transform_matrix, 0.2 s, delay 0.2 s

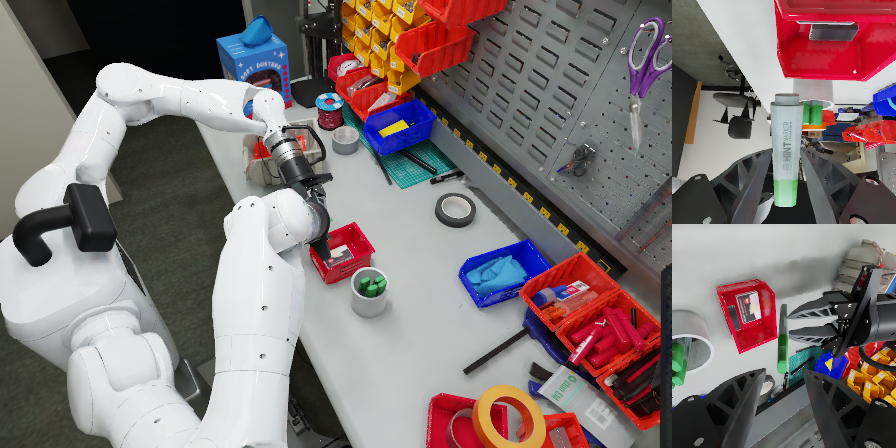R 417 -84 252, 53 42 -74, 12 82 55, 31. L 440 -33 183, -13 -91 -40, 99 -13 -4, 24. Camera 156 -545 902, 34 53 -78, 83 -56 -1
right matrix: -0.838 0.122 0.532 0.417 0.384 0.824 0.417 -0.084 -0.387 0.554 -0.737 0.252; gripper: 0.031
left matrix: 0.018 0.991 -0.130 0.440 0.403 -0.126 -0.906 -0.033 -0.915 -0.036 -0.402 0.183; gripper: 0.024

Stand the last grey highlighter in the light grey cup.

right matrix: -0.837 0.122 0.533 0.436 0.386 0.823 0.417 -0.072 -0.388 0.554 -0.736 0.227; gripper: 0.028
left matrix: 0.019 0.991 -0.129 0.440 0.402 -0.125 -0.907 -0.033 -0.915 -0.035 -0.401 0.183; gripper: 0.000
